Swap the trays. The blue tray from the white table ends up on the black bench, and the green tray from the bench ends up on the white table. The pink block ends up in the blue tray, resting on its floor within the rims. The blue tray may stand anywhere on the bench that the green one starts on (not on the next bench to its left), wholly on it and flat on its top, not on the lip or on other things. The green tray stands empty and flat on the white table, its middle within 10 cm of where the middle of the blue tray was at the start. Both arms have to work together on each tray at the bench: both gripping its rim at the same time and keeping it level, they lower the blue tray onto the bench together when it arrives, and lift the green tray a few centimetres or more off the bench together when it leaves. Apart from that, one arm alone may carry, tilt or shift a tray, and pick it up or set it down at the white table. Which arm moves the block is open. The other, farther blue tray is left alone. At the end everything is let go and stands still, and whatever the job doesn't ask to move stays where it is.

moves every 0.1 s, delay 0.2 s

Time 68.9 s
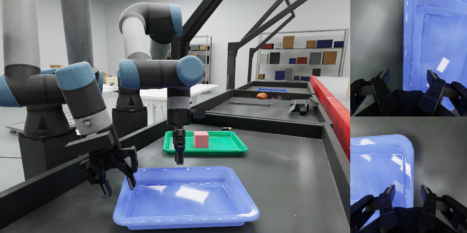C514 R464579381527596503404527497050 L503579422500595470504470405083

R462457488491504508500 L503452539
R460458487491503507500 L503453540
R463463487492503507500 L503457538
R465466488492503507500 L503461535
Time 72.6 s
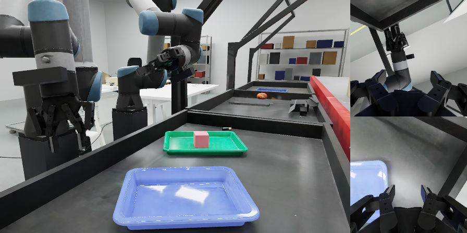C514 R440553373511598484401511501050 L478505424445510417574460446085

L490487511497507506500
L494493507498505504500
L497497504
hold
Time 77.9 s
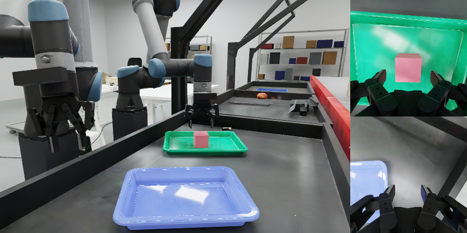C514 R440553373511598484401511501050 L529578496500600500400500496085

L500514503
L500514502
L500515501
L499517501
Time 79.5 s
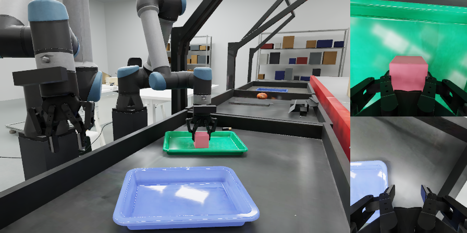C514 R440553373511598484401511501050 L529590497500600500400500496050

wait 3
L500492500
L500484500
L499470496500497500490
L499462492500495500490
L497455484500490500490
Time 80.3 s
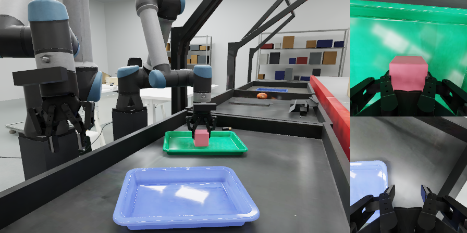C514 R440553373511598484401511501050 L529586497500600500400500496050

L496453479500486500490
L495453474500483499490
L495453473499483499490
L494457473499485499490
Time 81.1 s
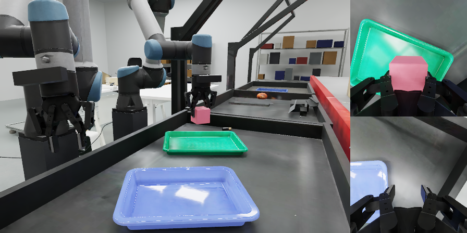C514 R440553373511598484401511501050 L526556482500600500407500462050

L499492494
L499497498
L500498498
L500498499
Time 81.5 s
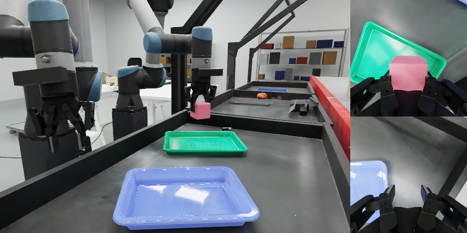C514 R440553373511598484401511501050 L525553480500600501409500459050

hold
hold
hold
L500500497500499500490
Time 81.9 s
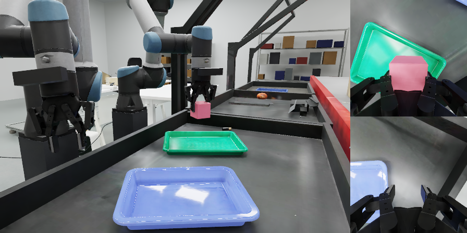C514 R440553373511598484401511501050 L525552479500600500409500459050

L500501491500497500490
L501502481500493500490
L502504470500490500490
L502507460500486500490
L500510452500484500490
L499512446500481500490
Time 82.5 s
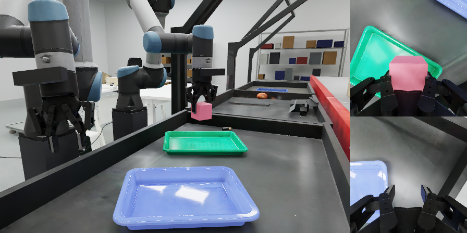C514 R440553373511598484401511501050 L526553470500600500414500449050

L497515440500480500490
L495518436501478500490
L491521433501477501490
L489524432501476501490
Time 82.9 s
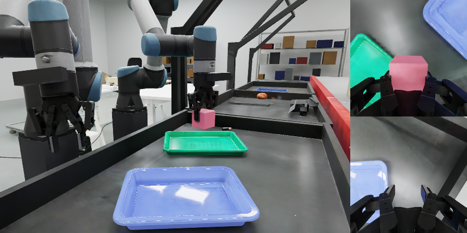C514 R440553373511598484401511501050 L525557449500600499429500430050

L486527433500475500490
L483530434501475500490
L480531437501476500490
L479531440501477500490
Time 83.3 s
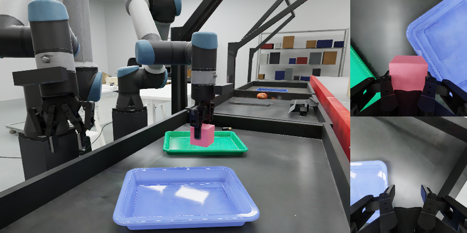C514 R440553373511598484401511501050 L520564428500600500450500413050

L477532446500478500490
L477531452500479500490
L478530458500482500490
L481526464501485500490
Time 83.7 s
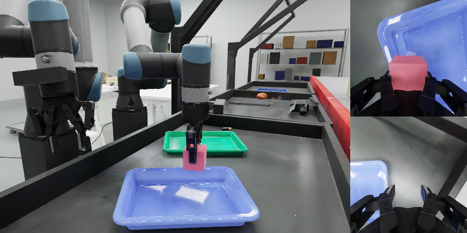C514 R440553373511598484401511501050 L511575404500600500480500402050

L484523472501488500490
L487519480501490500490
L492513489500494500490
L496508495
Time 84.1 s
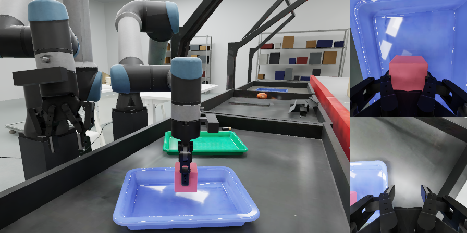C514 R440553373511598484401511501050 L505582393500600500497500400050

L500504500
L500504501
L500504501
L500503501
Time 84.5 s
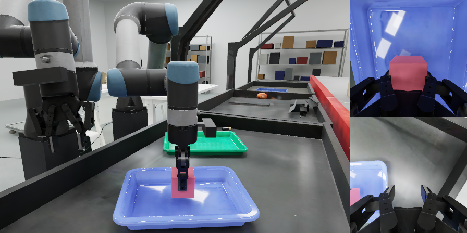C514 R440553373511598484401511501050 L504584391500600500499500400050

L500502501
hold
hold
hold
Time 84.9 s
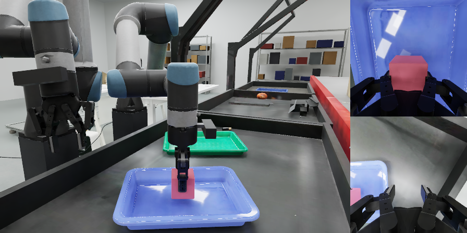C514 R440553373511598484401511501050 L504584392500600500499500400050

L500506500
L500512500
L500513500
L500511500
L500507500
L500506500
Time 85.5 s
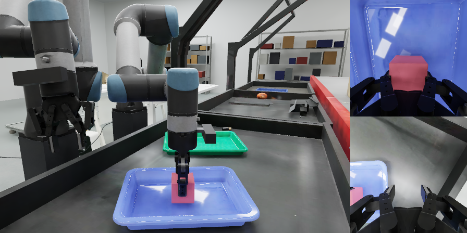C514 R440553373511598484401511501050 L504588392500600500499500400050

L500502500500500500528
L500501500500500500528
L500500500500500500528
L500500500500500500522
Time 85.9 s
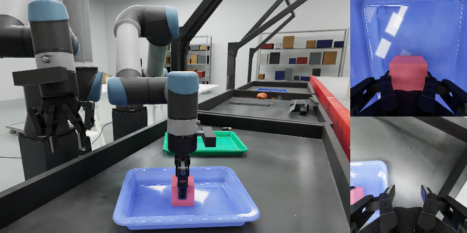C514 R440553373511598484401511501050 L504589392500600500499500400056

L500492500500500500511
L500485500
L502469503
L503458506501500500500
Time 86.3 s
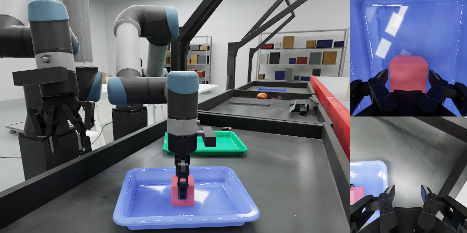C514 R440553373511598484401511501050 L504588392500600500499500400078

L510449521505500500472
L517450535509500500472
L523451546512500500473
L524454548514500500487
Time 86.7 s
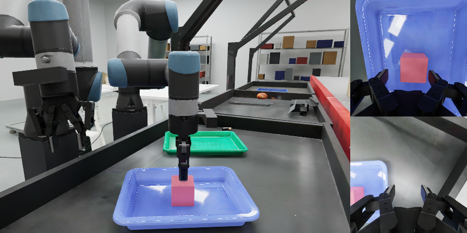C514 R440553373511598484401511501050 L506573398500600506499506400063

L524456550515499500500
L525456550515499500500
L525457551515500500500
L525457551515500500500
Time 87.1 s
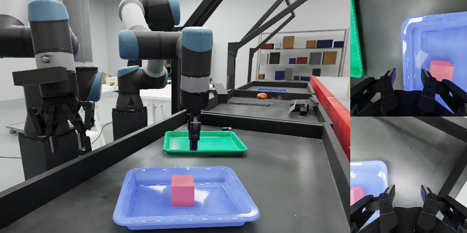C514 R440553373511598484401511501050 L514559416500597525499525403050

L525458551515500499500
L525458551515500499500
L523461548514500500500
L522464545513500500500
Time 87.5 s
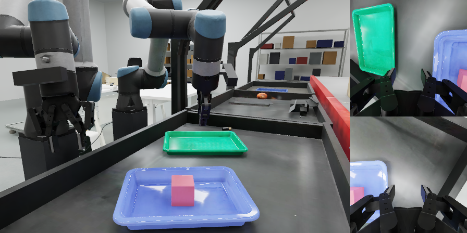C514 R440553373511598484401511501050 L523546434501590544499544410050

L518471535510499500500
L515475528508500500500
L508484515504500500500
L504490507
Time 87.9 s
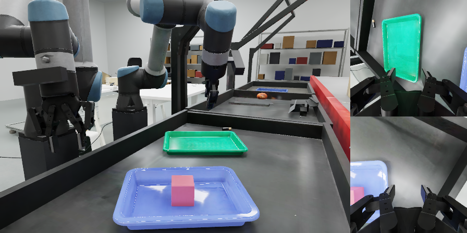C514 R440553373511598484401511501050 L529537447500583556499556417050

L502495501
L501496501
L501496500
L501497500
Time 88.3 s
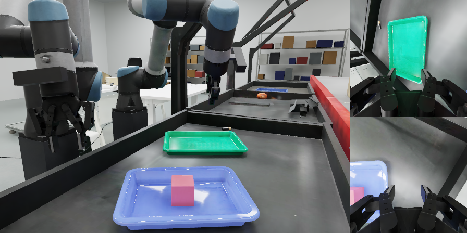C514 R440553373511598484401511501050 L530534450500581558499558419050

hold
hold
hold
hold
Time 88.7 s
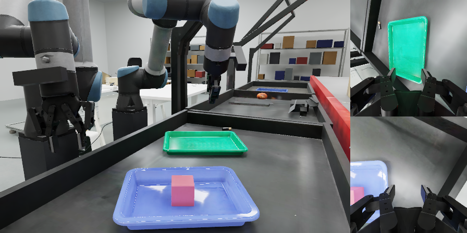C514 R440553373511598484401511501050 L530534450501582558499558418050

R504501502
R513504508
R527508518
R540513529502500501500
R551517541
R559521553503500502500
R563523565
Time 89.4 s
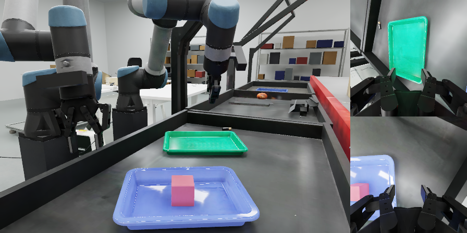C514 R452556382510598486401511501050 L530534450500582558499558418050

R562525577
R558526587500500502500
R552528596
R544529601
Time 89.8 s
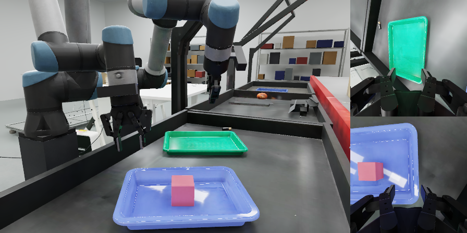C514 R475564407509599487400509502050 L530534450500582558499558418050

R534528603499500500500
R524527602498500500500
R514525598
R505523590498500500500
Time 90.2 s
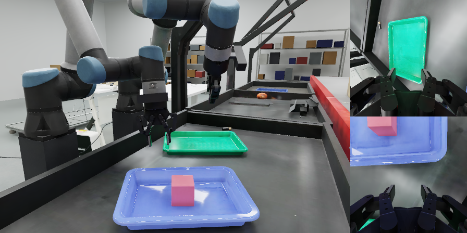C514 R489574443508599486400508502050 L530534450500582558499558418050

R499520579498500499500
R496516565
R495512549498500498500
R496508530
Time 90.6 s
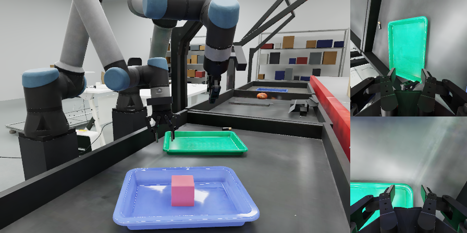C514 R489582473509598483400509502050 L530534450500582558499558418050

R498504513
R499502503
hold
hold
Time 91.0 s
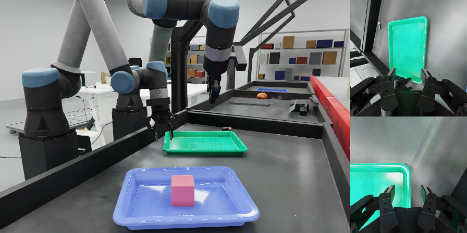C514 R489583480510598482401511502050 L530534450500582558499558418050

hold
L500508501
L502528503
L503556506
L503580512
L501593519
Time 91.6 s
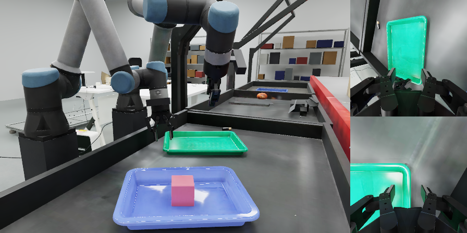C514 R489583480510598482401510502050 L531542451501582557499557418050

L499595526
L497588530
L496571529
L497547521
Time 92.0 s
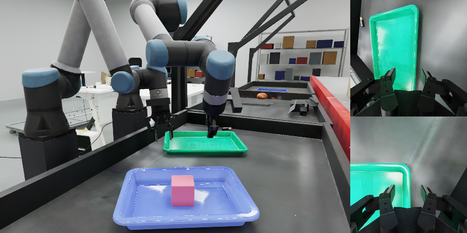C514 R489584480510598482401510502050 L531574459501582557499557418050

L498523510
L499509503
L500504500
L500503500
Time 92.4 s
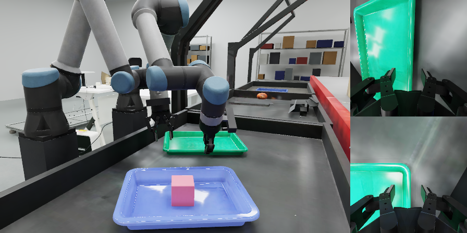C514 R489584480510598482401510502050 L530585464501582557499557418050

L500502500
hold
hold
R501506500500500500474 L500505503500500500473
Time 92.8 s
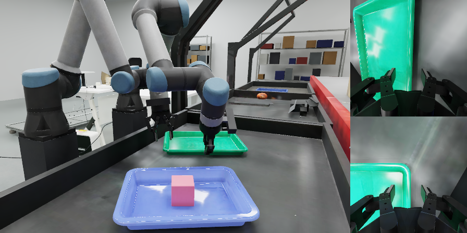C514 R489584480510598482401510502050 L530585464500582558499558418050

R501511499500500500474 L500510507500500500473
R501513498500500500476 L500512508500500500474
R501513498500500500491 L500512508500500500489
R501515497 L500512508
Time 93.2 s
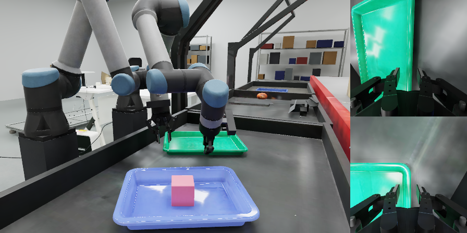C514 R489586480510598482401510502024 L530588466501582558499558418023

R501511498 L500509507
R501508497 L500507505
R501505498 L500505504
R501505498 L500505504
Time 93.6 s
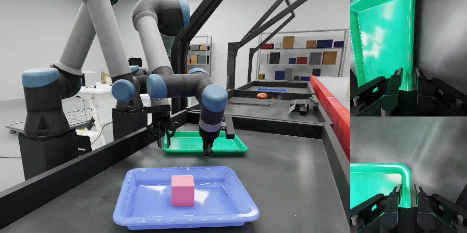C514 R489590479510598482401510501024 L530591468501582557499557418023

R500502499 L500502502
hold
R500499499 L500500500
hold
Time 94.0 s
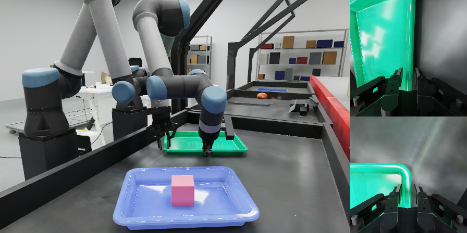C514 R489591479510598482401510501024 L530592469501582557499557418023

hold
R500499499500500500476 L501500500500500500477
R500499500500500500476 L501500500500500500477
R500500500500500500478 L500499500500500500478
R500500500500500500485 L500499500500500500487
R500500500500500500485 L500499500500500500487
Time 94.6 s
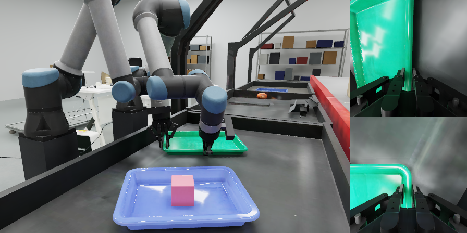C514 R489591479510598482401510501015 L530592469501582557499557418013

R500500500500500500485 L500499500500500500487
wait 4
R500498500 L500497500
R500496500 L500495500501500500490
R500491500 L500490500503500500490
R500487500 L500486499504500500490
R500480500 L500479499506500500490
R501476499 L501475498507500500490
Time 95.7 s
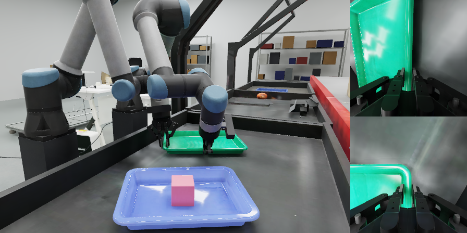C514 R489589479510598482401510501015 L530590469500580560499560420013

R502472499 L502470498508500500490
R503471498 L502469497508500500490
R503471498 L503470497508501499490
R503472498 L503471496508501499490
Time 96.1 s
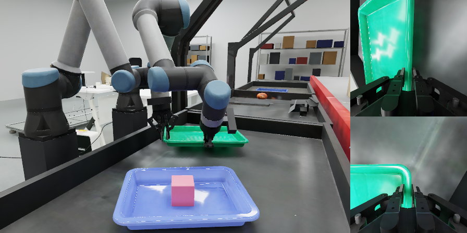C514 R490581479510598482401510501015 L531582469500575566499566425013

R503477498 L503477497507501499490
R503482499 L502481497506500500490
R502491499 L501490497
R501496500 L500496497
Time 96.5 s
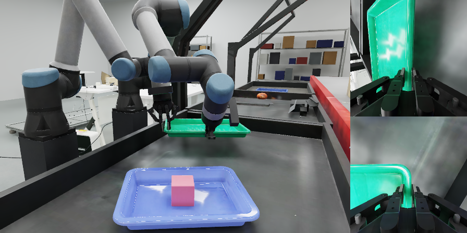C514 R491571478510598482401511501015 L532571468500567574499574433012

hold
hold
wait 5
R500499500501500500540
R500499500501500500540
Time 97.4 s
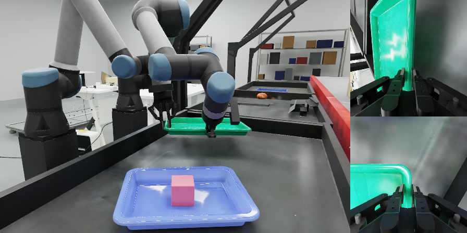C514 R491570478510598482401510501015 L532570468500566575499575434012

R500499500500500500540
R500500500500500500540
R500500500500500500533
R500500500500500500521
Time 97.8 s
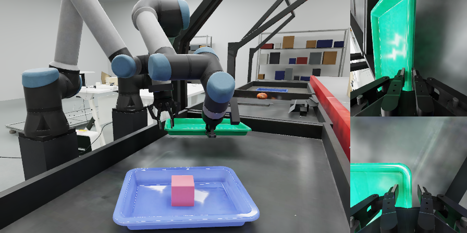C514 R491570478510598482401510502049 L532570467501567575500575433012

R499496500500500500509
R499493501
R499489502
R499487502
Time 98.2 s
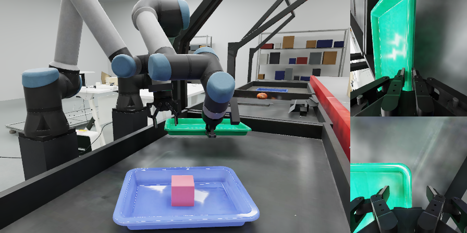C514 R491569478510598483401510502070 L532570467501567575500575433012

R499485503
R499485503
R500491502
R500496501
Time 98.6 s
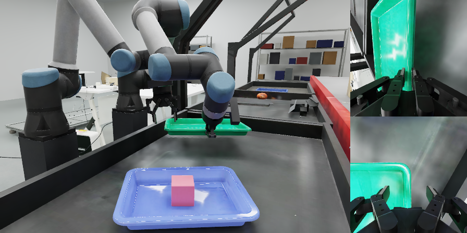C514 R490564479510598483401510502070 L532570467501567575500575433012

hold
hold
R487497509497496501500
R459492525490488501500
R433489536484480501500
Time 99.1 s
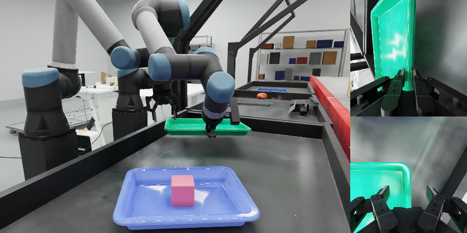C514 R490563480510598482401510501070 L532570467501567575499575433012

R436490530485481500500
R465494515491489499500
R489498504497497499500
hold
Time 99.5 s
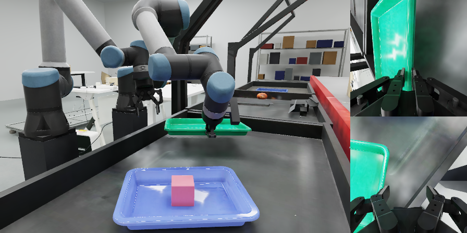C514 R471560489514594470402508480070 L532570467501567575499575433012

R498501500
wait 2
L502495502500502500490
L504489503500503500490
L507478505500507500490
L509470505499509500490
